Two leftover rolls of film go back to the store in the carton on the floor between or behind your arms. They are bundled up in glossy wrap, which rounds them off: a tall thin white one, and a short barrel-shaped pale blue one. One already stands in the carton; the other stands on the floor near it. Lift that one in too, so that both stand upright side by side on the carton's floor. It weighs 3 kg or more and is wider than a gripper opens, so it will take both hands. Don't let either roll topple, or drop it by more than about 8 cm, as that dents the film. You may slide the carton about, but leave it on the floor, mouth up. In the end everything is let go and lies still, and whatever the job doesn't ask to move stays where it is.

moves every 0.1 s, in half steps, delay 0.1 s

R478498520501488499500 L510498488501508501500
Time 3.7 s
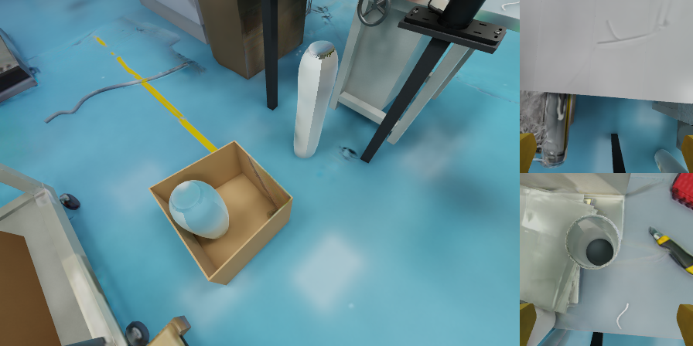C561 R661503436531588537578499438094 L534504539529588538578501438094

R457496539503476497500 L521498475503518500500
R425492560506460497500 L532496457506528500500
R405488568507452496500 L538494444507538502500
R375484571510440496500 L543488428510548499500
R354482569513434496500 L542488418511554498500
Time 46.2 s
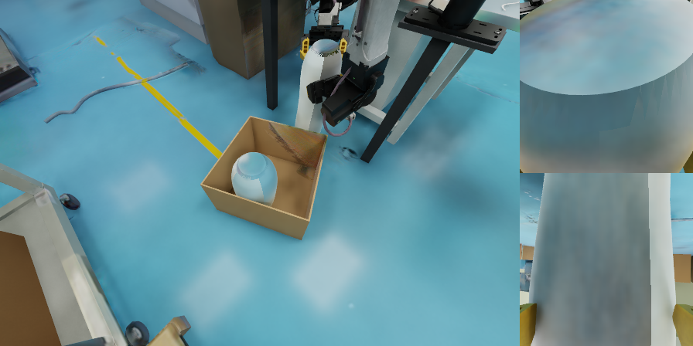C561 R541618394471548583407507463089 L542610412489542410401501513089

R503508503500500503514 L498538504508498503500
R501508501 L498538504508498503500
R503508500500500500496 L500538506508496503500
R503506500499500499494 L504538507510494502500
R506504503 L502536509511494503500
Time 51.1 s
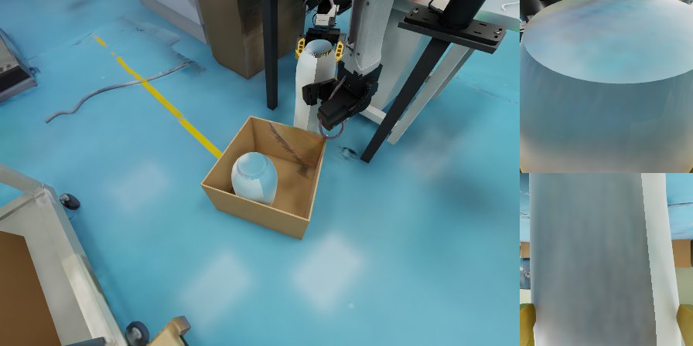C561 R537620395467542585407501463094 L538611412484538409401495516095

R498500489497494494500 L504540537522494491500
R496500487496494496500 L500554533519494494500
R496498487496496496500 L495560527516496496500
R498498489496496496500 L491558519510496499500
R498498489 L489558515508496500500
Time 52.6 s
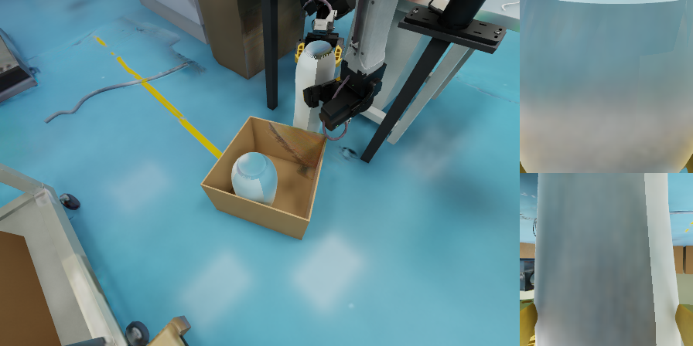C561 R538620394465544583409504459091 L538614411483534408401497517093

R512494527506508500495 L514528495510494493495
R513494529507508502495 L514528495510494493495
R513494529508508500495 L514528495510494493508
R513494529508508500508 L514528495510494493500
R511494530507508502500 L514528495510492493500
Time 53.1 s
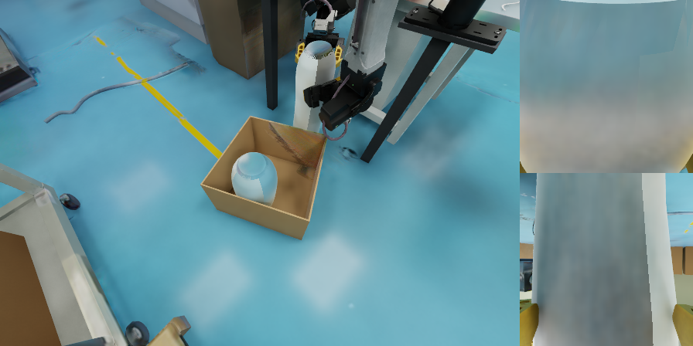C561 R538620393465545582409504459089 L538614411483534408401497517093

R511494530507508502500 L514528495510494493500
R513494529508508500500 L514528495510494493500
R513494529508508500500 L514528495510494493500
R513494529507508502500 L514528495510494493500
R511494530507508502500 L514528495509494492500
R513494529508508500500 L514528495509494492500
R513494529508508500500 L514528495510494493500
R511494530507508502500 L514528495510494493500
R507502513504504502514 L509516513509490498514
R503506500501502504506 L506508527506488500500
R502508496 L501506531507488502500
R499508493500502506500 L503508536510490502500
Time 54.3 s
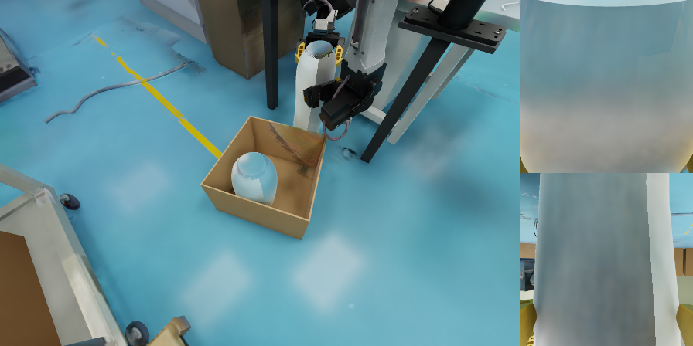C561 R539620394466545583409506460094 L539614412485534407401498516094

R498506491501502507500 L495512539511494503500
R493504490500500508500 L497520532511496500500
R491504490501500510500 L500524524509496495500
R489504491501498510500 L498528518509496495500
R489502491501498510500 L498528518510496499500
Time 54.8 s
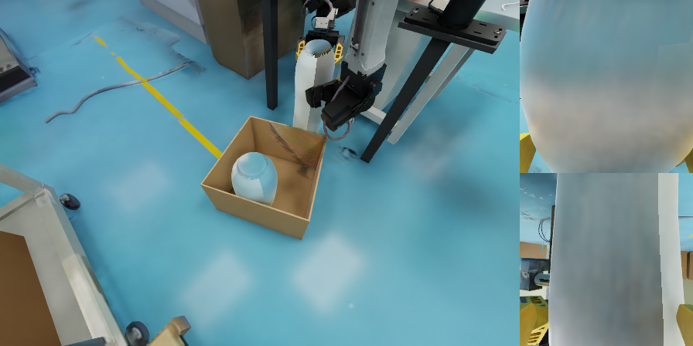C561 R540621394469546583408508461094 L539615415485536408401496514094

R488502492501498510500 L495534518511494500500
R488502492501498510500 L494540517511494500500
R489502494502498509500 L494546517513494499500
R489498497502498509500 L494552517514494501500
R492496500503500506500 L494550517515492502500
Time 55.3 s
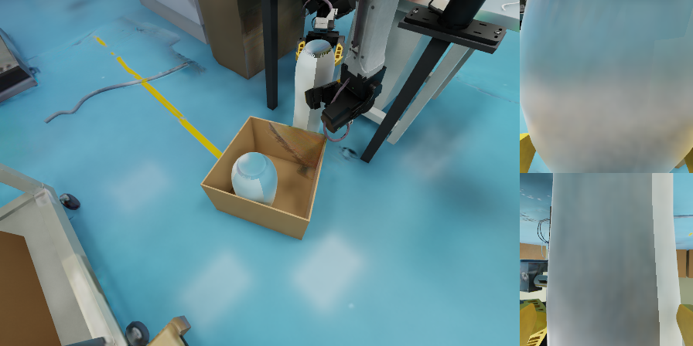C561 R540622393467545583408505461094 L539615414484534407401497516094

R496496501 L495548518517492501500
R497498500 L496546520517490501500
L496546520518490499500
R503500503 L495546518518490499500
L495546518518490499500
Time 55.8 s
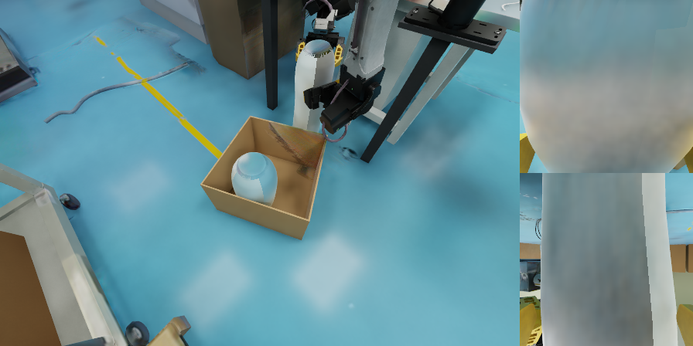C561 R539621393466544583408503461094 L539615414483533407401497517094

L496546520518490499500
L496546520517490501500
L496546520518490499500
L496538517516490499500
L500522511511494498500
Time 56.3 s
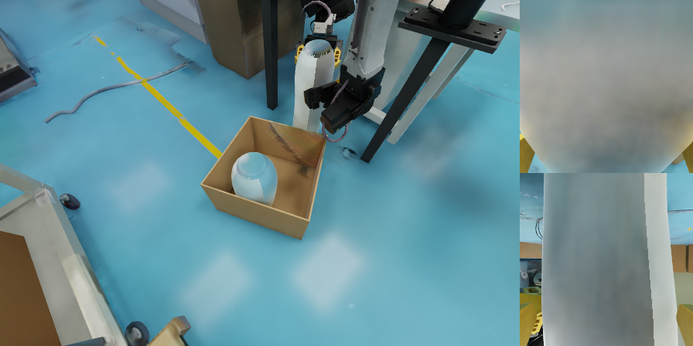C561 R539621393466544583408504461094 L539619415485536408401496515094

L500518511510494499500
L500514508507496499500
L501514507507496499500
L503510506507496499500
L501506504
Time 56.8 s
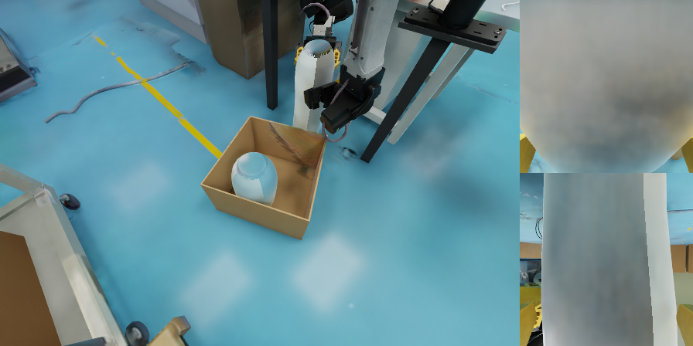C561 R539621393466544583408504461094 L539620416487539409401496513094

hold
hold
hold
R498500507 L500500492499502499500
R497500511497502500500 L498500480496504498500
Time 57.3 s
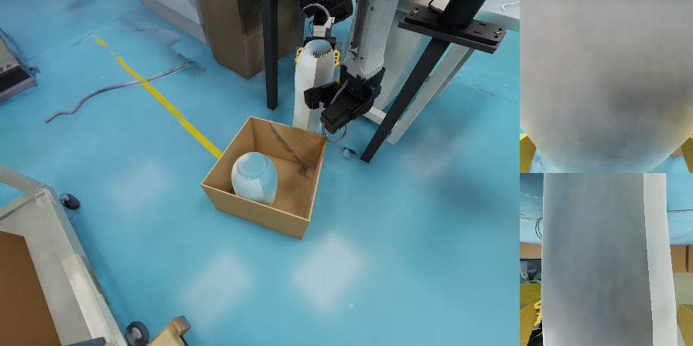C561 R539621393466544583408504461094 L539621417487540409401496512094

R498500515 L501498477494502497500
R499498517 L501498475494502500500
R509494519503502494500 L505496476494502503500
R512492519505502493500 L507488478491504502500
R510492520504504496500 L511482476489504500500
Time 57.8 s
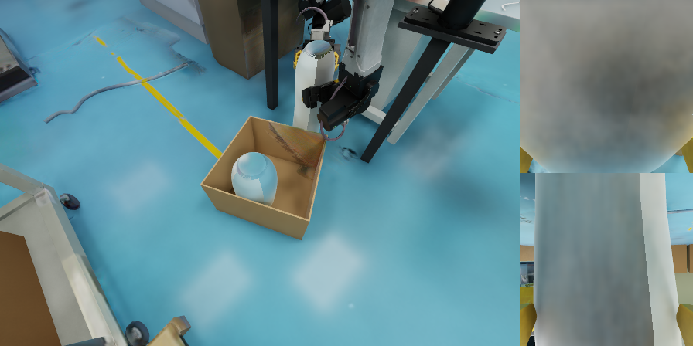C561 R537622394466544583408502461094 L538622415488542410401499512094

R515492525504504496500 L512480475489504500500
R517492528506504495500 L514478474487506498500
R517492528506506495500 L515476472487506498500
R517490530507506496500 L515476472487506498500
R516490529507506496495 L515474472485506498495
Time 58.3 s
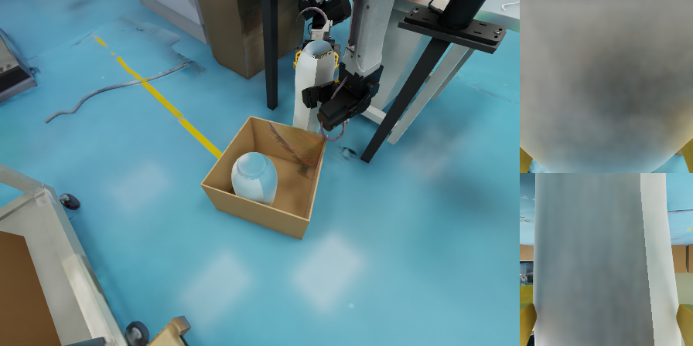C561 R537622394466544583408502461094 L538623415488542410401499512094

R516490529507506496495 L515472470485506498495
R516490529506506497495 L517474471485506498495
R516490529506506497495 L517474471486506497495
R517490530507506496495 L517474471486506497495
R517490530507506496508 L517474471486506497508
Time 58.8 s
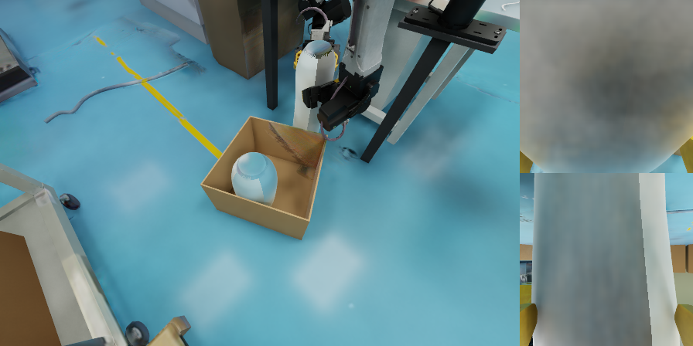C561 R537622394466544583408502461091 L538623415488542410401498512092

R516490529506506497500 L517474471486506497500
R517490530507506496500 L517474471486506497500
R517490530507506496500 L517472471485506498500
R517490530507506496500 L517472471485506498500
R517490530506506497500 L517474471486506497500
R517490530506506497500 L517474471486506497500
R517490530507506496500 L517474471485506498500
R517490530507506496500 L517474471485506498500
R517490530506506497500 L517474471486506497500
R500500500500500500500 L500500500500500500500
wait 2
R504500504 L503498497
R505498512504502499500 L506492489493502501500
R505496520507504499500 L509486481487506504500
R509494527509506498500 L509480478486506502500
R513490535511508498500 L513476472484508501500
R518482546516508499500 L517464463479510498500
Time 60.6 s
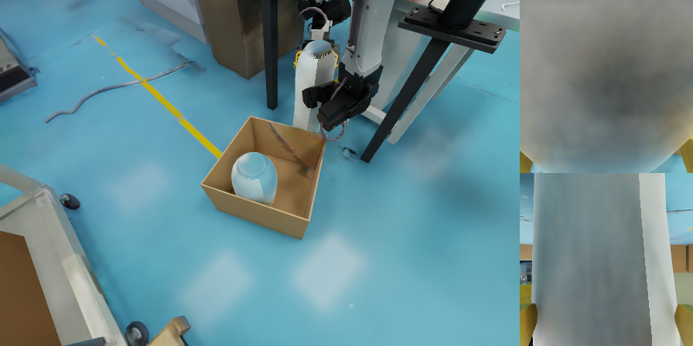C561 R537622394466544583408503461091 L538623415488542410401499513092

R520474557521510500500 L525452453473514495500
R522462569528510501500 L529436443468518492500
R523448579534510504500 L531420433462522488500
R523434585539510507500 L534404428458524487500
R522418592543510509500 L535390422454528485500
R522404592545510510500 L532374419453530484500
R520390593546510509500 L532360416451530482500
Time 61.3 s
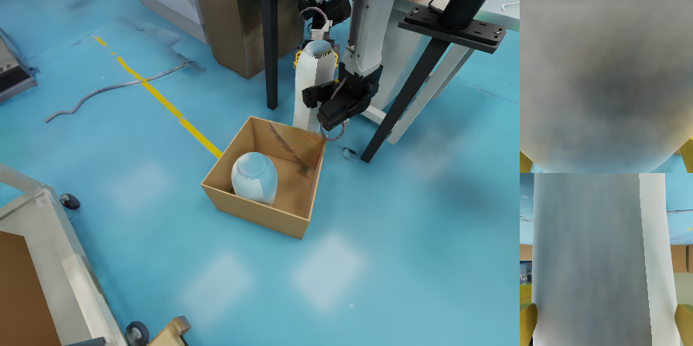C561 R537622394466545583408502461091 L538623415488542410401499512092

R517370593549510512500 L529340419450532484500
R514352595552512515500 L526320422447534484500
R508330598556512519500 L520296424441538486500
R494314595555512531500 L506276424434544490500
R500500500500500500500 L500500500500500500500
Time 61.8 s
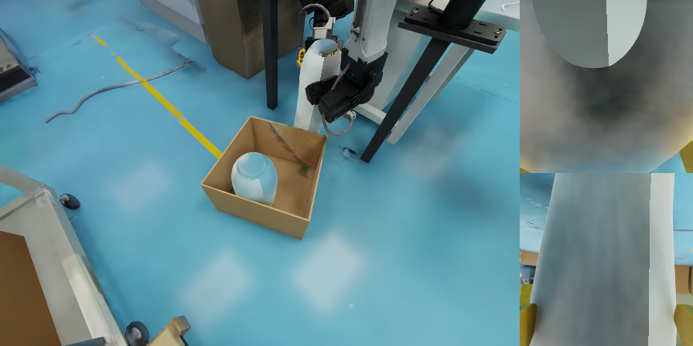C561 R540619395474553581408512462090 L541621416493550414400501508091

R500500500500500500500 L500500500500500500500
R498506507503502506500 L489520494494506503500
R498502507504502504500 L487516495494506505500
R502500509 L492496488490506504500
R505500509 L494480484486508505500
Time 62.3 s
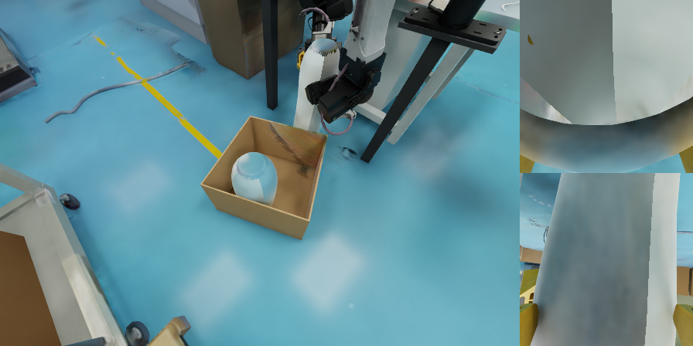C561 R540619395474552581408513462089 L541624418497555417400502506090

R505498509 L494480484486508505500
R505498509 L494480484486508505500
R504500513500504511514 L482474484485520511514
R501500516499506520505 L472470482485528516500
R505498517501506518500 L475462482481528512500
R509498516508504509500 L481448479471522504500
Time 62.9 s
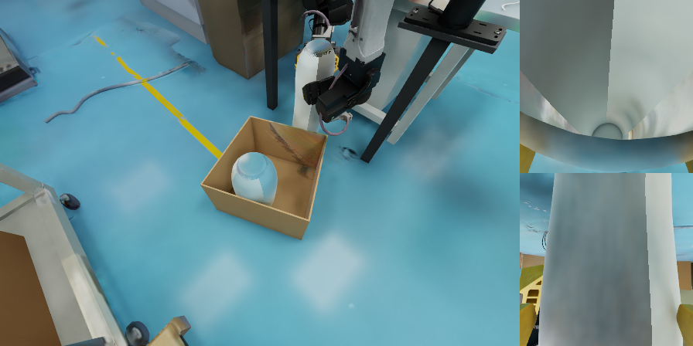C561 R538620394471553580407504464094 L539626418488557419401496512094

R508498517513504505500 L479448484470516506500
R505498514514502503500 L477450486471514507500
R501502513511502503500 L474452489473512512500
R498504510511504503500 L468454494472510514500
R501504507510504502500 L468456497474510516500
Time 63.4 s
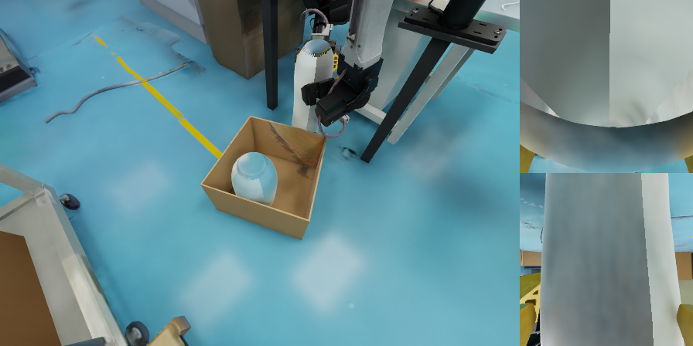C561 R537620394470548582407503464094 L539625417488555417401502515094

R504506507507504502500 L467458500477510519500
R505506506 L469460499479510519500
R508506506 L469462499481510518500
R510504505 L470464497482508516500
R510504505 L473468497484508515500
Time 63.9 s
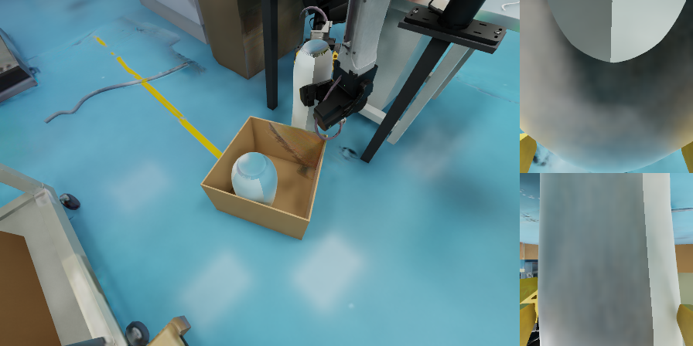C561 R536621395469544584406502465094 L539623417487551415401501516094

R510504505 L473470500487508515500
R510504505 L473470500487508515500
R508504503 L475472499488506514500
R507504505 L480476496490506509500
R506504503 L490480495491504505500
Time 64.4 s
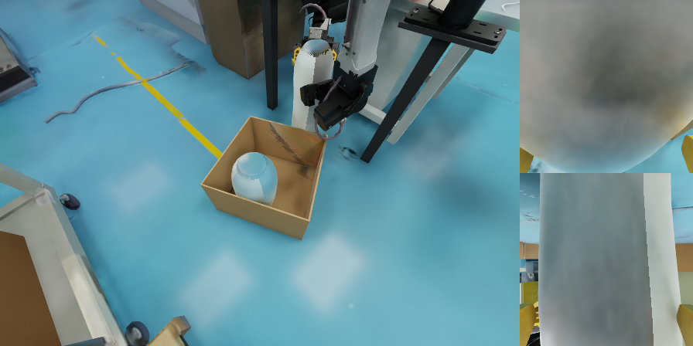C561 R536620395470544585406502465094 L536621418483548414402498518094

R506504503 L496486496494504503500
R506504503 L496488496494504503500
R506504503 L499492496
R506504503 L497496497
R506504503 L497496497
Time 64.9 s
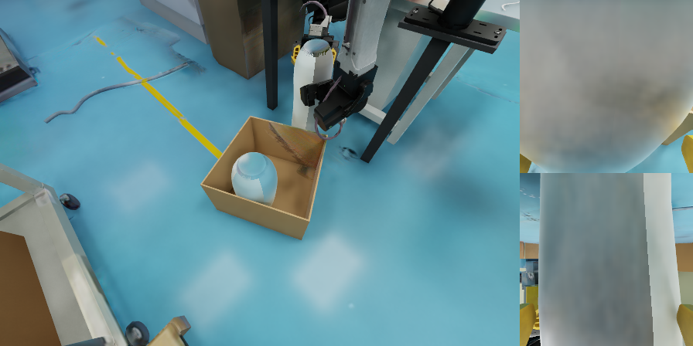C561 R536620395470543585406502465094 L536620417482545413402496518094

R506504503 L497498497
R506504503
R506504503
R506502503
R506502503
R497500506501504499500 L507498496494496497500
R488500511501506499500 L513498493490492495500
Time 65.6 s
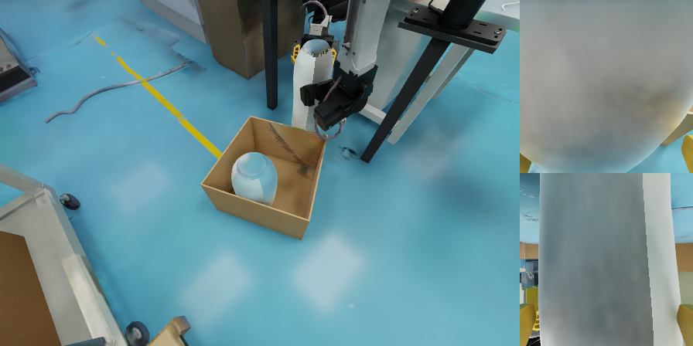C561 R536620395470543585406502465094 L536619417481544412402497519094

R489500515501506499500 L510504493494492500500
R488502514 L499518496504492507500
R495498521503506500500 L506514492504494504500
R502494528507506499500 L510508488500496500500
R502478541515508502500 L511490479492502497500
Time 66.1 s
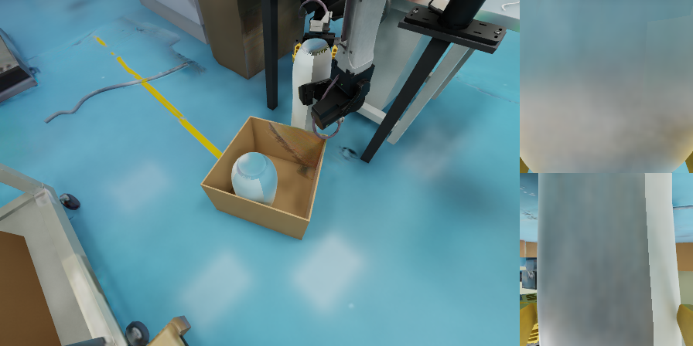C561 R535620396470543585406503466094 L536617415483538409402500519094

R502462552524508505500 L510474472485508498500
R499444561534506510500 L506456465476514498500
R496426566540504514500 L506440459469520496500
R491406570547502519500 L500422456463526496500
R488386573554502524500 L498404453458530495500
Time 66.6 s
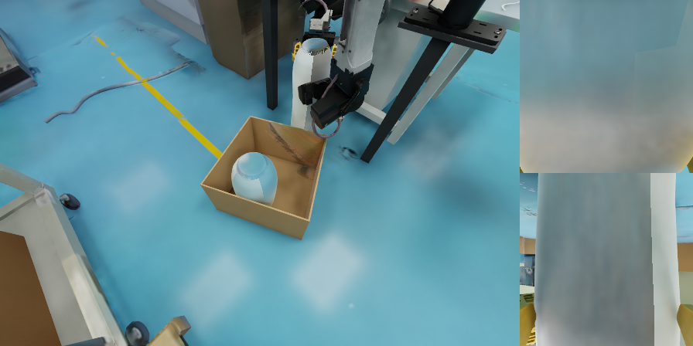C561 R535620397470542586406505465094 L536616415482536409402500520095

R500500500500500500500 L500500500500500500500
R500500500500500500500 L500500500500500500500
R501506501 L504508499
R501506501 L504508499
R501506501 L504508499
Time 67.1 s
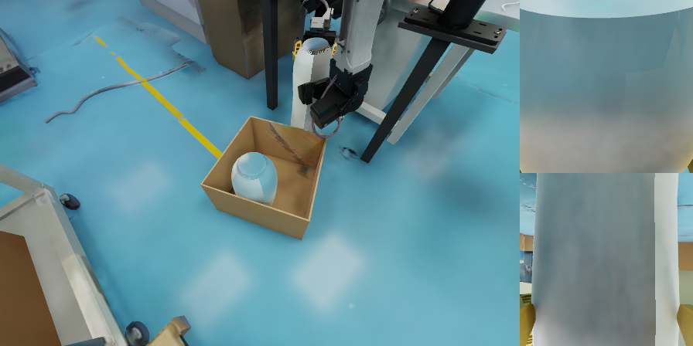C561 R535620398471540587407507465094 L536614415481534408402499520095

R501504501 L504508496
R500504500 L504508496
R500504500 L503508497
R502508496496500504500 L507512510503496500500
R506514492490498507500 L509514524508490503500
R506518486490500504500 L506522524513490502500
R507520480492500497500 L510530523517490498500
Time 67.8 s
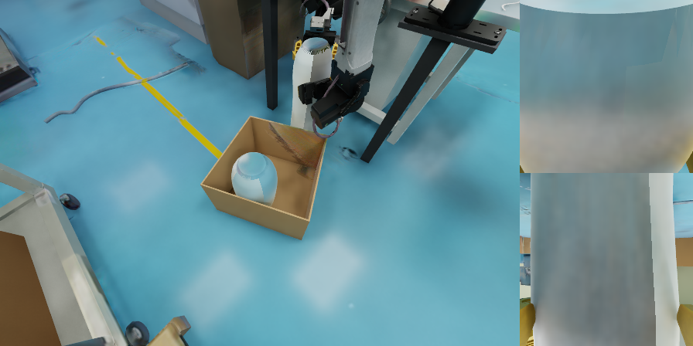C561 R535620398469540586406502465094 L537615416481533408402498520095

R505520479492500497500 L506534516514492498500
R500522479492498500500 L509536513512492495500
R498520480492498500500 L509540510511492498500
R497518481492498500500 L507544513511490498500
R497516481492500500500 L505544512510490499500
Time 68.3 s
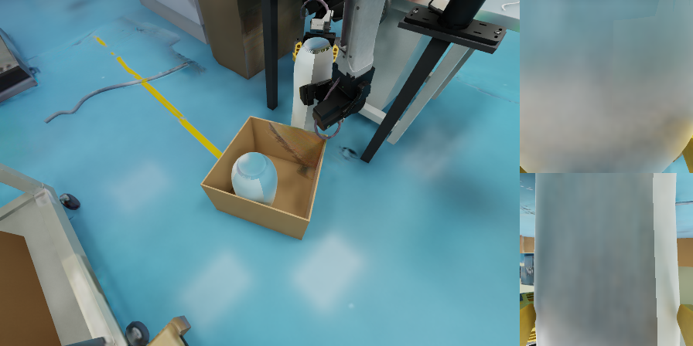C561 R536621397469540586406503465094 L537617416481534408402499520095

R497516481492500500500 L505544512510490502500
R497516481492500500500 L504540510510490505500
R498514483490500498500 L504534510510490505500
R498512486493500498500 L502528511511490503500
R498508489 L504522510511490503500
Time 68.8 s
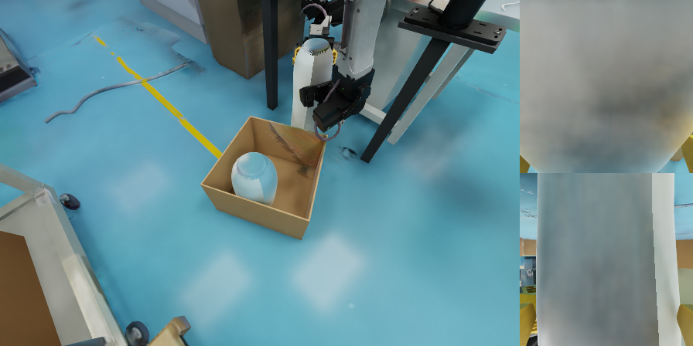C561 R536623396469542586406503465094 L537620417481534408402500520095

R498504491 L504522510511490503500
R499500496 L504522510511490503500
L504522510511490503500
L504520510510492502500
L505516509507494502500
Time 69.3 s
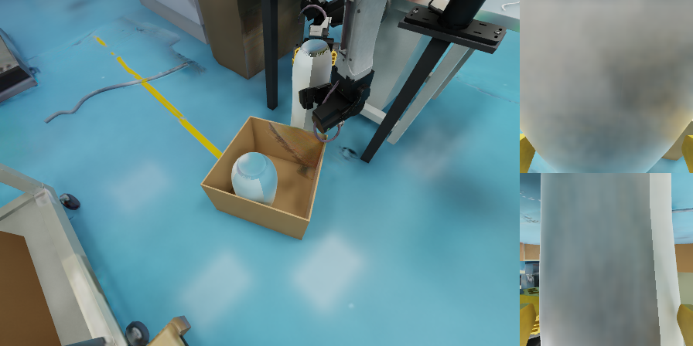C561 R536624395470544585406502465094 L537622417482535408402499519095

L505510506506496500500
L503506503
hold
hold
hold
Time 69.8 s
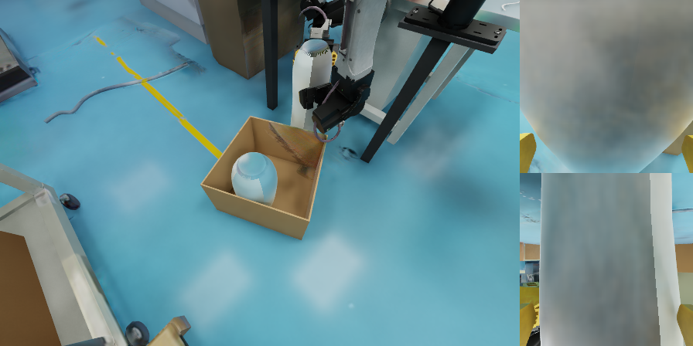C561 R536624395470544585406502465094 L537623418485538409401498516095

hold
hold
hold
R500496500501492501500 L500494492496500498500
R500496497503486503500 L502492485494500500500
R503492500506486500500 L501494486
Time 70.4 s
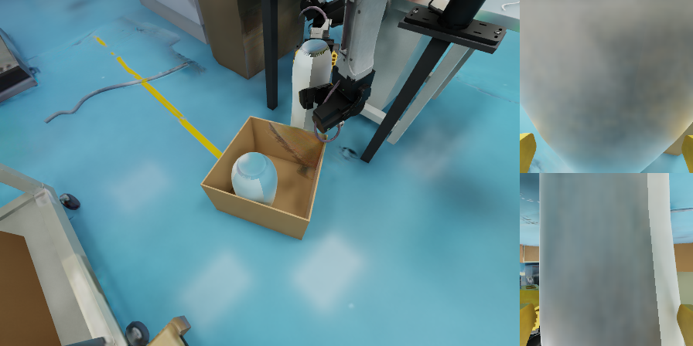C561 R536624395468544584407500464094 L538623418485537408401499516095

R503488503509490495500 L496498484497500506500
R503488506507494496500 L495498480496502504500
R503490506506496497500 L497498481
R502490509506496497500 L498498480496502501500
R504488513507498499500 L502494479496504498500
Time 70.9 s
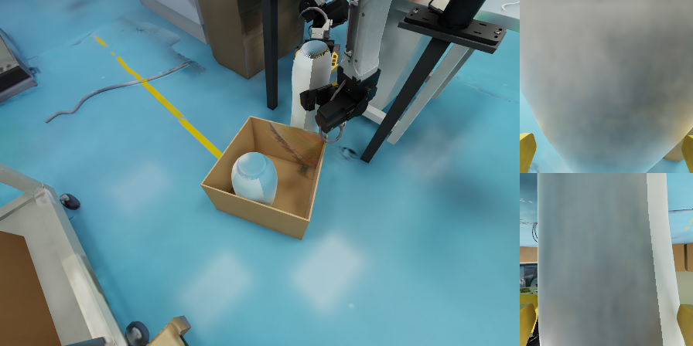C561 R536624394464544582408500460094 L538623416486536408401497514095

R505488517509500498500 L502494479496504498500
R506488519507502499500 L505492479496504496500
R506488519507502499495 L507492480494504497495
R506488521507504499495 L508490479493504495495
R506488521507504499495 L508490479495504494495
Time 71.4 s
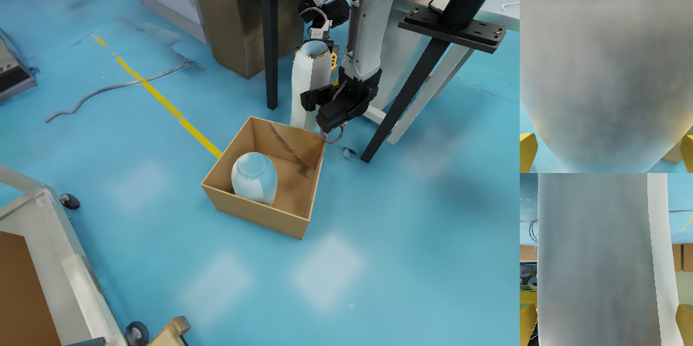C561 R536624394463544582409501458092 L537623416485536408401496515091

R507488523506504500495 L508492479495504494495
R507488523506504500495 L509490481495504494495
R509488524507504499495 L509490481495504494495
R512488525507506499495 L512490481495502494495
R510488526507506499495 L514490479495502491495
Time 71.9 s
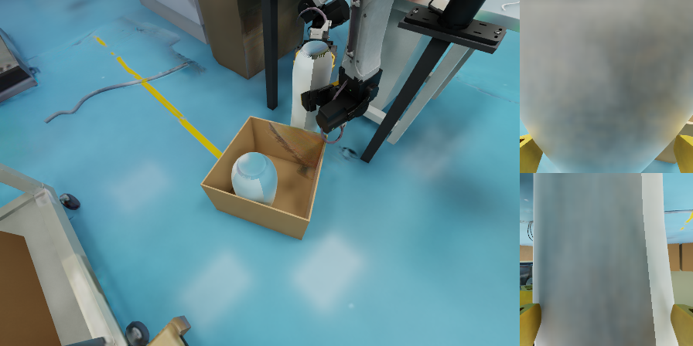C561 R535624393462544582409501458086 L536623416484535408401495515083

R509488524507506499495 L515490481495502491495
R509488524507506499508 L515490481495502491495
R509488524507506499500 L515490481495502491495
R509488524507506499500 L516490479495502491495
R509488524507506499500 L516490479495502491508
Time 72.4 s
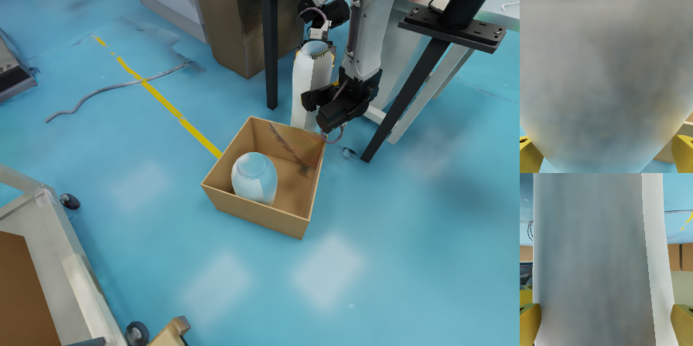C561 R535624393462544582409501458086 L536623416484535408401495516081

R509488524507506499500 L516490479495502491500
R509488524507506499500 L516490479495502491500
R511490530509506498514 L515490472493502490514
R515492537511508498509 L516488464493502490514
R517490542511510498505 L514486462492504491507
